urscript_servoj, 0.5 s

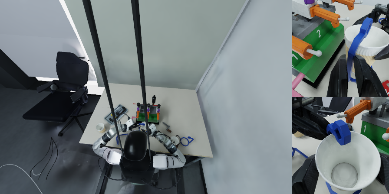R joints -20 -51 18 -38 57 27 5, 269 -19 155, 58 79 -19, 80 -59 -3, 68. L joints -32 62 -13 -33 -57 38 -22, 273 34 169, 44 -83 -35, -89 -45 -8, 10. Camera -124 -46 1026, 63 4 -77, 9 -100 2
servoj([-0.3551, -0.8943, 0.3070, -0.6580, 0.9869, 0.4654, 0.0950]) # right
rq_move(44) # right
servoj([-0.5613, 1.0756, -0.2314, -0.5816, -0.9980, 0.6698, -0.3777]) # left
rq_move(225) # left

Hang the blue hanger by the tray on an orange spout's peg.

servoj([-0.3677, -0.8061, 0.4608, -0.5578, 0.7915, 0.4389, 0.0901]) # right
rq_move(48) # right
rq_move(255) # left
